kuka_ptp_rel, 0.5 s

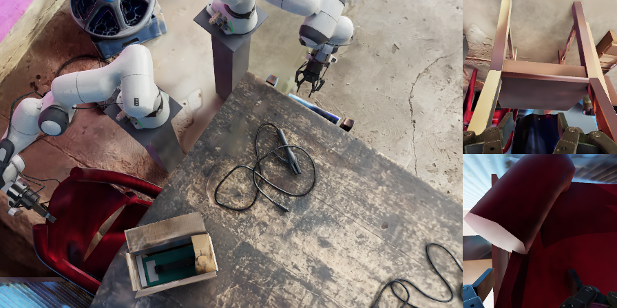R joints 45 -97 -148 -51 24 92 -48, -16 -859 -104, 98 4 -19, -19 -2 -98, 88. L joints 10 82 17 -104 -97 111 4, 372 311 -286, 24 -75 -62, 95 31 0, 57. Camera 671 -555 2015, -15 18 -97, 75 66 0

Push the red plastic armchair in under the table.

R: PTP_REL {A1 5.53, A2 0.05, A3 -3.95, A4 0.73, A5 3.19, A6 -1.18, A7 -1.88}
L: PTP_REL {A1 -0.05, A2 0.00, A3 0.02, A4 0.00, A5 0.00, A6 0.00, A7 0.00}
L: GRIP(56.8)
